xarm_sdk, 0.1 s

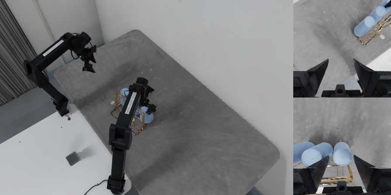R 368 -70 152, 24 -1 -97, 15 -99 5, 73. L 281 315 224, 29 -22 -93, -57 -82 2, 74. Camera -14 -563 1224, 34 42 -84, 78 -63 0
right.set_servo_cartesian([367.6, -70.1, 152.3, 177.2, -13.6, 9.1])
right.set_gripper_position(627)
left.set_servo_cartesian([281.4, 315.1, 224.0, 178.9, -21.5, -34.6])
left.set_gripper_position(638)

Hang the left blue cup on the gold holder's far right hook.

right.set_servo_cartesian([360.6, -69.9, 198.5, 176.9, -12.9, 9.2])
right.set_gripper_position(637)
left.set_gripper_position(630)
